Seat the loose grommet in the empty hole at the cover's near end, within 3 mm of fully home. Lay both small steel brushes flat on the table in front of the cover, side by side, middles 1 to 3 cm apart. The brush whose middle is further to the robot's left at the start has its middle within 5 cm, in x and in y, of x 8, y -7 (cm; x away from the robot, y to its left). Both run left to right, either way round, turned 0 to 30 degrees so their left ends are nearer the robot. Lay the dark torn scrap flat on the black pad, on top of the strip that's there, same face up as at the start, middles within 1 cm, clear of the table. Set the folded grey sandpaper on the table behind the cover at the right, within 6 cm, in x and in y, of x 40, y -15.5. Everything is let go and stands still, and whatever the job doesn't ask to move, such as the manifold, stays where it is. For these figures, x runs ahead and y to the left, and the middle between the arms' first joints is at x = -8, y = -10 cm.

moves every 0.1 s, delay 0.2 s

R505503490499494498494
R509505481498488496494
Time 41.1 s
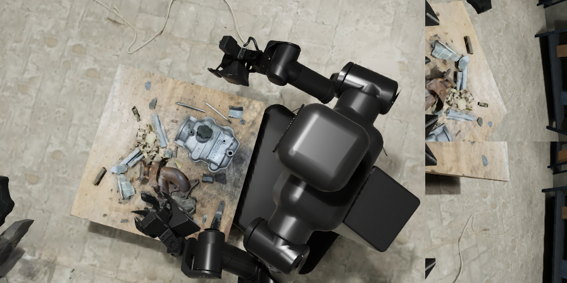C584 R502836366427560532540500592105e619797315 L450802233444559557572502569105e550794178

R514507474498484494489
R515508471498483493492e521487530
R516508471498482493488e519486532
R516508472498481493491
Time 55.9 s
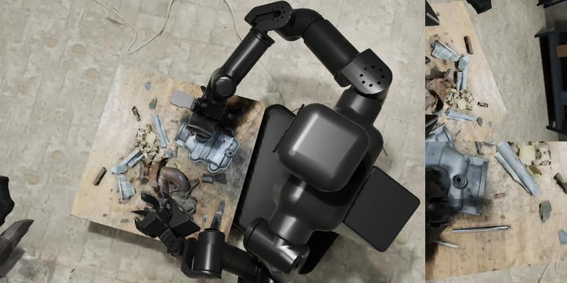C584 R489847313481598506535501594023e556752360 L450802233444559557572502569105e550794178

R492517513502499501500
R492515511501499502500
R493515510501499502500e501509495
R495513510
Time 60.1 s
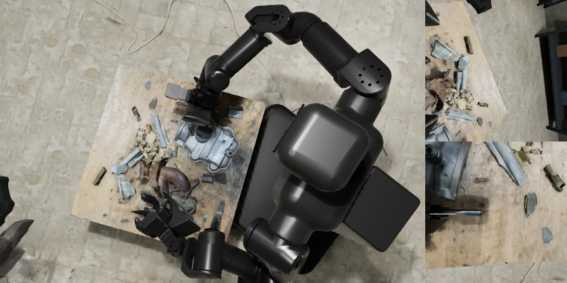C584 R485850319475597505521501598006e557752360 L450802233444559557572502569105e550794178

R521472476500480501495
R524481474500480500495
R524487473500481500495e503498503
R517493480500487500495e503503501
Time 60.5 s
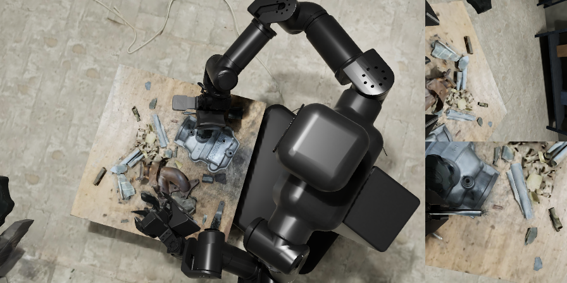C584 R494839310474597498493500600006e558747364 L450802233444559557572502569105e550794178

R518497478499489500495
R521499475500486500495
R522500476499487499495
R522500475499486499495
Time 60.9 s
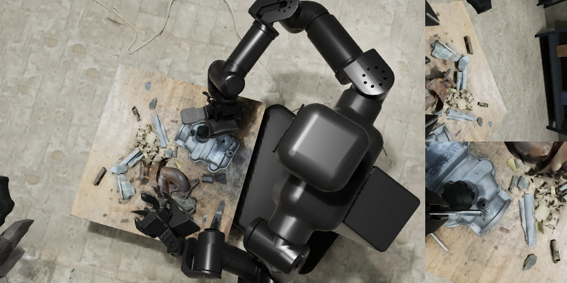C584 R502837300475597493472500596006e558746364 L450802233444559557572502569105e550794178

R523500474500485500495
R522500475500486500495
R522500475500486500495
R524500473500485500495e495509492
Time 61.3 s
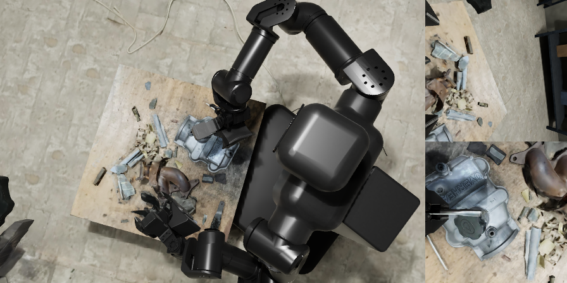C584 R510837291477597488454500589006e557748363 L450802233444559557572502569105e550794178

R522500475499487499495e496509493
R522502474499486499495
R523504473500484500495
R521505477500487499495
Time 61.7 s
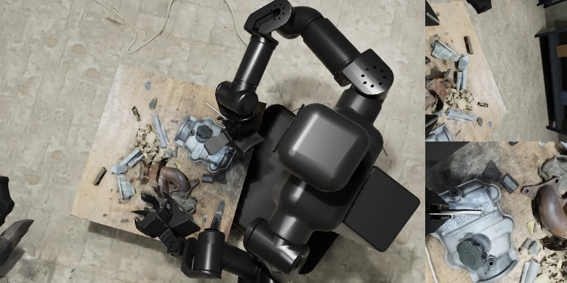C584 R517837283479597485440499580006e555749360 L450802233444559557572502569105e550794178

R520511480499486499495
R520517479500483500495
R518513484500488499495
R515518485500488499495e498516488
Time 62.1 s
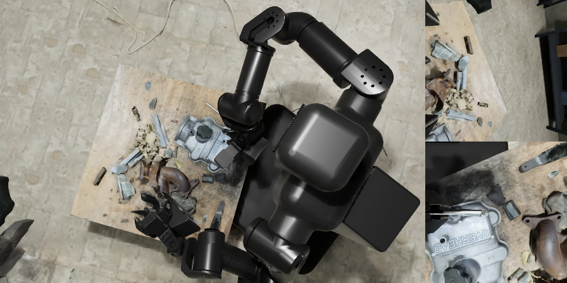C584 R525841274482596481424499565006e552752356 L450802233444559557572502569105e550794178

R513526486500485500495e498519485
R514523486500488499495
R513525489500487499495
R511531490500483499495
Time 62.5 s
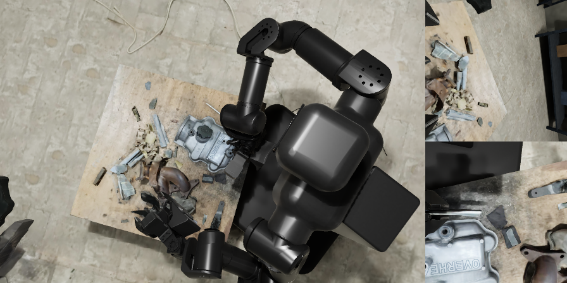C584 R530850268486596477413499549006e549757350 L450802233444559557572502569105e550794178

R510524493501488499495e500513488
R509522495501491499495e504516490
R509525491499490499495
R508525493500494499495
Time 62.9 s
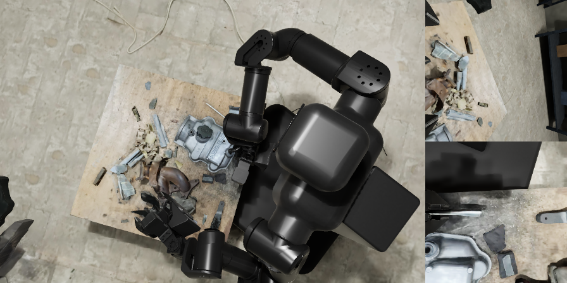C584 R533860265491596475406499533006e548761345 L450802233444559557572502569105e550794178

R507521497
R503512499e509514497
R502506499e511513500
R502502498499500500514
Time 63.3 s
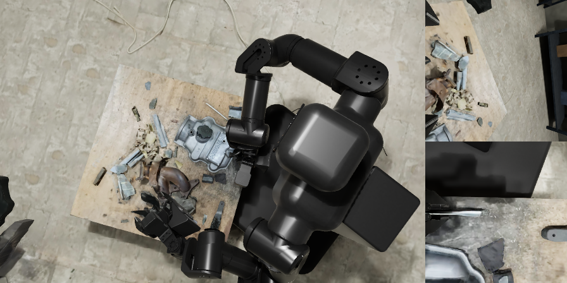C584 R534867264492597476404500529006e550765343 L450802233444559557572502569105e550794178

R502500498499500500507
R501498500
R501496499
R500492499e506505503
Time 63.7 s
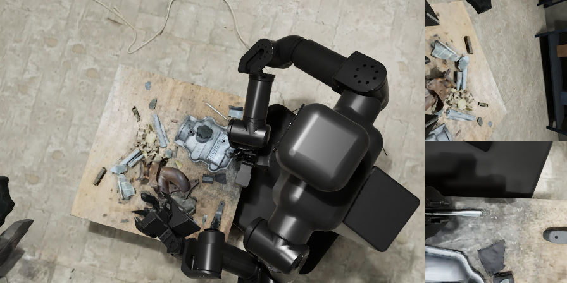C584 R535867264492597475404500530012e552768344 L450802233444559557572502569105e550794178

R499488500e507505504
R501486498
R501484497
R500479499500500500512
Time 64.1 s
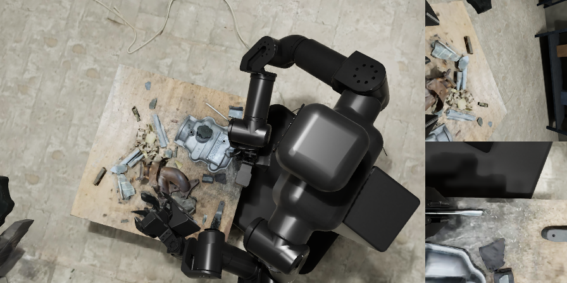C584 R535863264492597475404500530012e553768345 L450802233444559557572502569105e550794178

R498474500500500500512
R498482499499500500508e503500503
R497493499e504503501
hold
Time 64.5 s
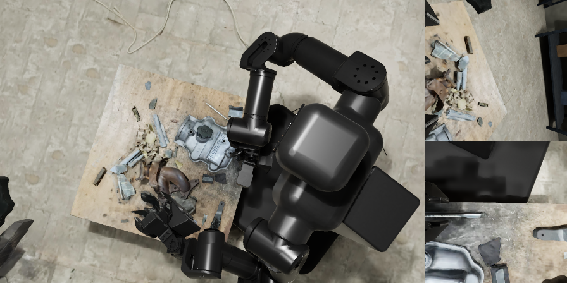C584 R534855264492597475404500530023e553767346 L450802233444559557572502569105e550794178

hold
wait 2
R499498509502499500505
R498496519503498500505
R495495530504497499515
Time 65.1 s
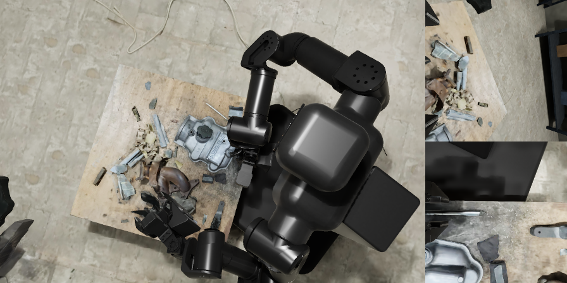C584 R535855265493597475404500529024e554766348 L450802233444559557572502569105e550794178

R494496537505497499513
R493496534505498500509
R495497534505498500519
R495498536505497500517
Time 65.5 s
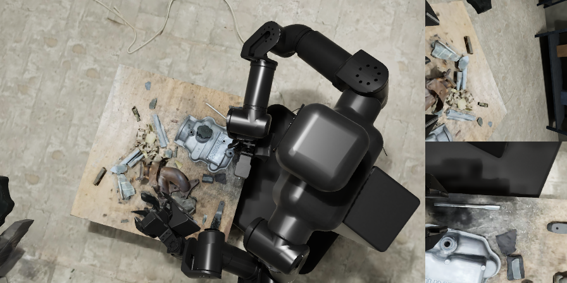C584 R533853278495598481403500526041e554759353 L450802233444559557572502569105e550794178

R494499537505497500512
R494501537505497499523
R495504539505497499520e506484513
R495505535505498500514e506488511
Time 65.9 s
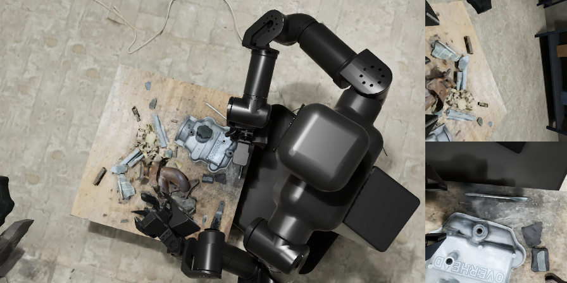C584 R531853292497599487402500521066e554752359 L450802233444559557572502569105e550794178

R497507534505499499509
R496508533505498499506
R494509536505498499500
R497506523503499499500
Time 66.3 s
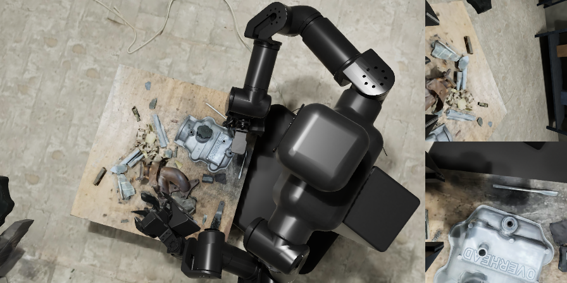C584 R530855303498600492402500518078e555747362 L450802233444559557572502569105e550794178

R497506520503499500500
R498506517503498500500
R498506519503499499500
R498505515
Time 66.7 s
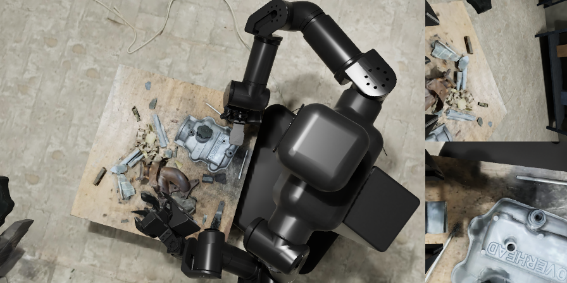C584 R529858311499600496401500516079e556744363 L450802233444559557572502569105e550794178

R498504513502500500500
R499503511
R499503509502499500500
R498503510
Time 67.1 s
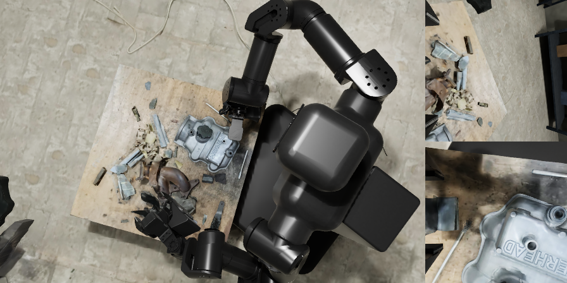C584 R528859315500600498401500515079e556743364 L450802233444559557572502569105e550794178

R499503509
R499503508501500500500
R500502506
R500501503
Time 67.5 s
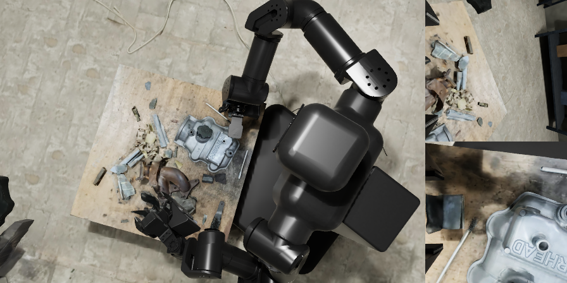C584 R528860318500600499401500515079e556743364 L450802233444559557572502569105e550794178

hold
hold
R499510502501499500500
R499520502
R501516500
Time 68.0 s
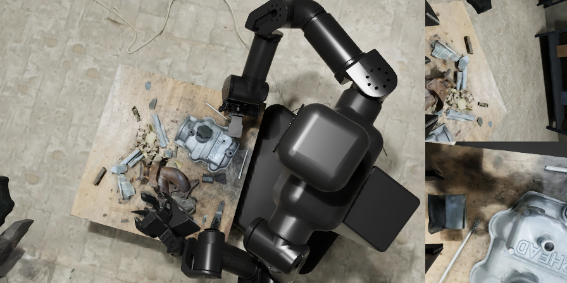C584 R527861319499600500401499514079e556744363 L450802233444559557572502569105e550794178

R503514499
R500515499
R501512499
R502506499
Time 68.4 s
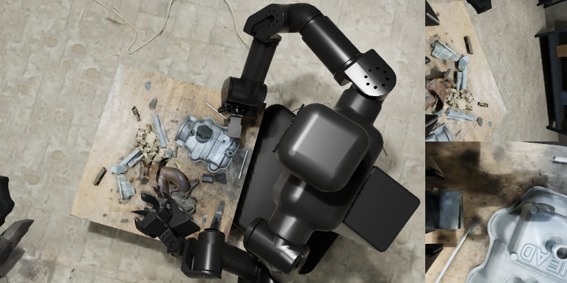C584 R527868319499600500401499514079e555747362 L450802233444559557572502569105e550794178

R500503499
R500502500500499500460
R500501500500499500460
R501500499500500499460
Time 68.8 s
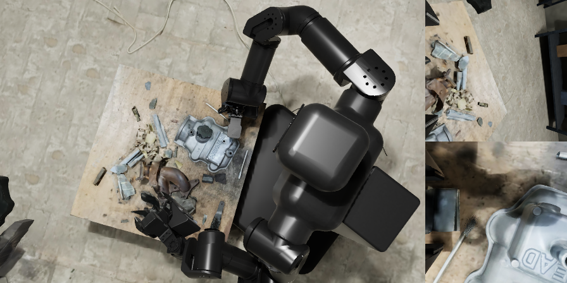C584 R527869319500600500401500513065e555748361 L450802233444559557572502569105e550794178

R500498499500500500460
R500486499500500500460
R500475499499500500460
R497481500
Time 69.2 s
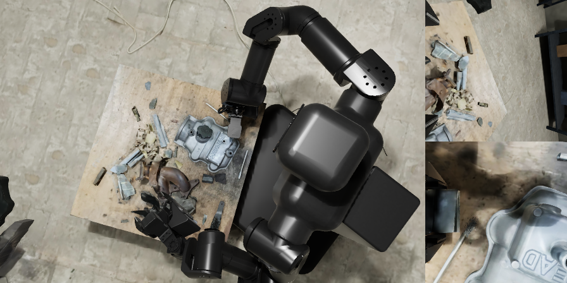C584 R528866319501600500401501513059e555747362 L450802233444559557572502569105e550794178

R497492500
hold
hold
hold
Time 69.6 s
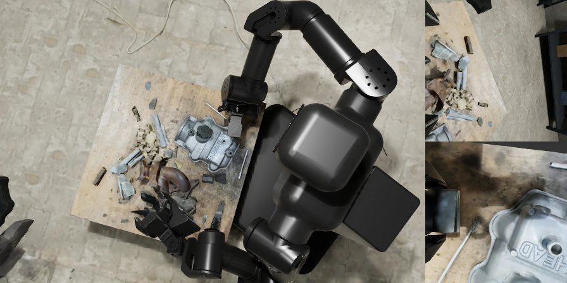C584 R527863319501600499401501513059e555743363 L450802233444559557572502569105e550794178

R489498503
R478497507
R465497511
R462497512
R460497513
R474498509
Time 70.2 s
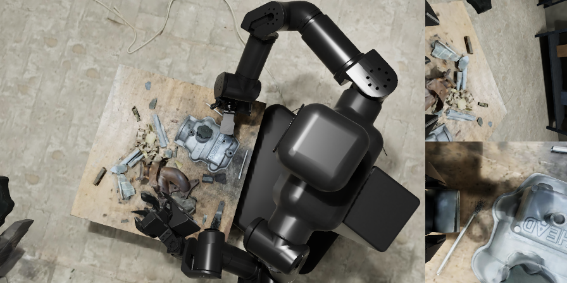C584 R517862322501600499401501513059e553742361 L450802233444559557572502569105e550794178

R473499509
R470501509
R462501513e494509490
R473501509e498510494
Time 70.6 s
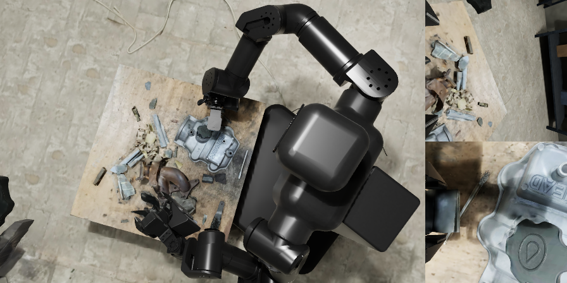C584 R504861326501600500401501513059e549743358 L450802233444559557572502569105e550794178

R474504506
R470506507
R463505512
R474504509
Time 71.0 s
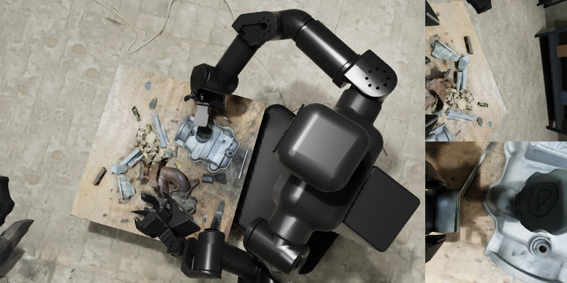C584 R492862330501600499401501513059e547746354 L450802233444559557572502569105e550794178

R475506508e496517486
R471509508e495524479
R476509507
R486511503
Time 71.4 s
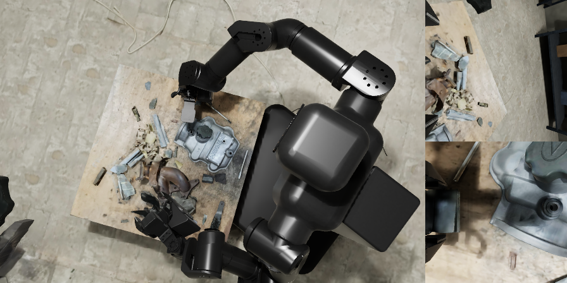C584 R482864333500600500401500513059e544751347 L450802233444559557572502569105e550794178

R492514502
R496511501
R500506500
R501502499500500500516e505507501
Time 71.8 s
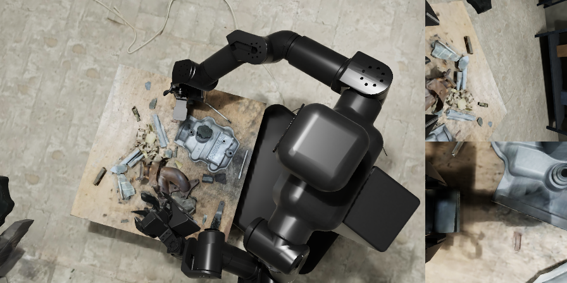C584 R478868334500600500401500513059e543756342 L450802233444559557572502569105e550794178

R500501499500499500516e505507502
R501499497499501500514
R501497498500500500505
R500489500
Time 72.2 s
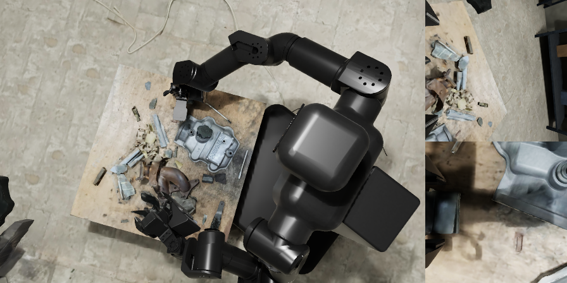C584 R479868334500600500401500513073e544757343 L450802233444559557572502569105e550794178

R499482501
R499469501
R498460500e508480524
R497471499e507489516
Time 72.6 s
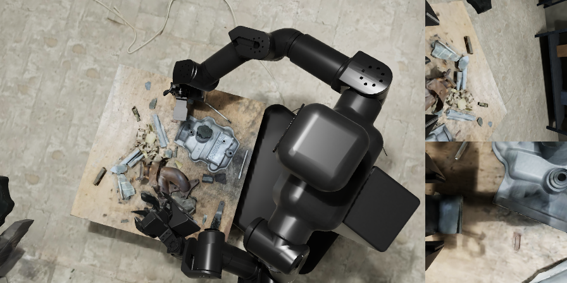C584 R479860334501600501401501513074e545753347 L450802233444559557572502569105e550794178

R497489498
R500500498
hold
hold
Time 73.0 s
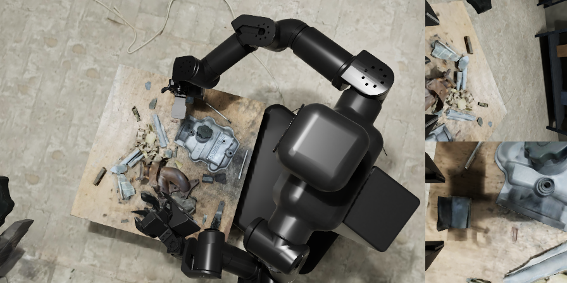C584 R478855334500600500401500513074e547750352 L450802233444559557572502569105e550794178

R507500496499493500494
R514499493497486499494
R518499493497483498489
R517499495498483499492
R517500493498482499486
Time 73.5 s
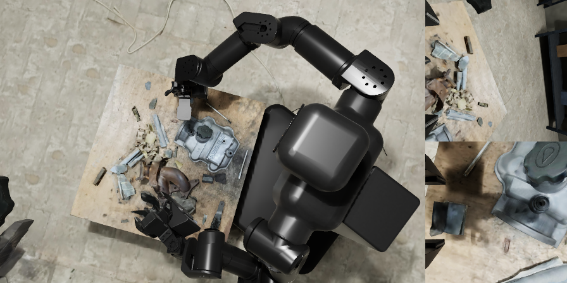C584 R483854331501600497400501494065e548749354 L450802233444559557572502569105e550794178

R519500493497482498489
R520501493497482498480e509500509
R520502493498482499485e509501509
R521504490497483499478
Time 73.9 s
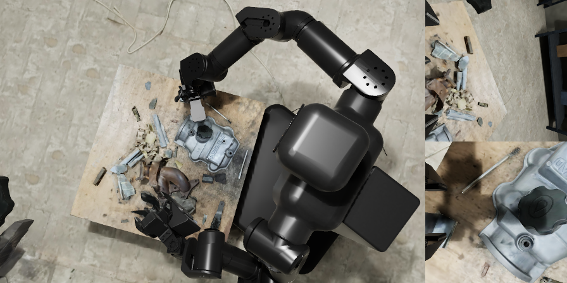C584 R490854328504600494405502468046e551747357 L450802233444559557572502569105e550794178

R521505490496483498485
R519506493497483498487
R516506495498482499494
R515506495498483499500
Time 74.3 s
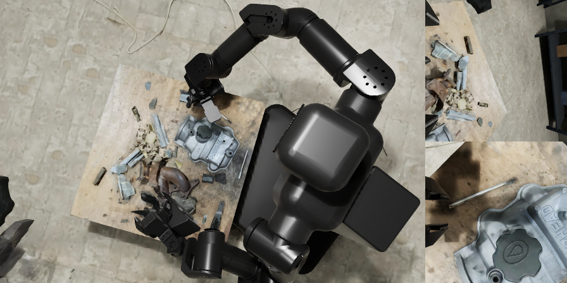C584 R498856324508599491416502446026e552747359 L450802233444559557572502569105e550794178

R513505495498486499500
R510505496498489499500
R505503498499494500500
R503502499500496500500
